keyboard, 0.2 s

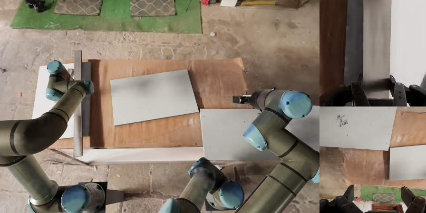R 376 748 380, -1 86 51, -100 2 -5, 87. L -518 1132 584, 0 100 0, -99 0 -17, 49. Camera 1176, 1 91 41, 100 -1 0

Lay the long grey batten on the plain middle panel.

L> d39 r15 s21 x40
